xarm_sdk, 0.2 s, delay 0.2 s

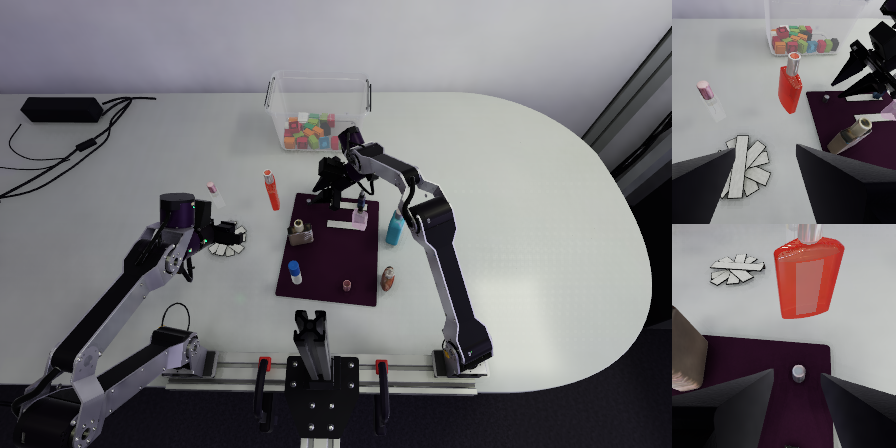R 448 33 50, 1 71 -70, 100 -1 0, 37. L 284 238 171, 70 -13 -70, -19 -98 0, 49. Camera -135 -35 884, 50 1 -86, 0 -100 -1
right.set_servo_cartesian([448.0, 33.2, 49.7, -180.0, -45.3, 89.2])
right.set_gripper_position(361)
left.set_servo_cartesian([284.2, 238.4, 171.2, -179.8, -45.3, -11.0])
left.set_gripper_position(477)

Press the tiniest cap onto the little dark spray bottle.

right.set_servo_cartesian([450.8, 43.7, 30.6, -180.3, -45.3, 89.5])
right.set_gripper_position(367)
left.set_servo_cartesian([284.3, 238.3, 171.7, -179.9, -45.3, -10.9])
left.set_gripper_position(481)
